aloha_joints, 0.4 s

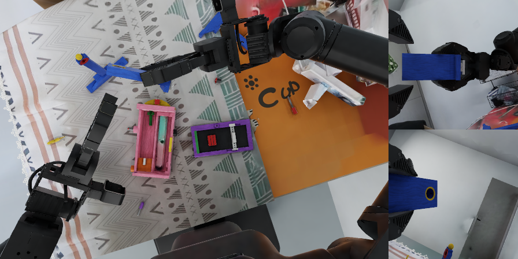R joints -73 -60 91 -102 -128 28 45, 399 4 290, -5 99 12, 40 13 -91, 56. L joints -101 90 -141 -150 -56 30 18, 372 83 298, 69 -71 16, 37 15 -92, 68. Camera 271 -55 808, -1 -1 -100, -31 -95 1
[-1.755, 1.567, -2.456, -2.626, -0.975, 0.528, 0.315, 0.63, -1.280, -1.052, 1.583, -1.788, -2.239, 0.496, 0.779, 0.52]

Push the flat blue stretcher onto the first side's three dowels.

[-1.754, 1.567, -2.456, -2.626, -0.976, 0.528, 0.315, 0.64, -1.302, -1.049, 1.600, -1.670, -1.915, 0.448, 0.921, 0.15]
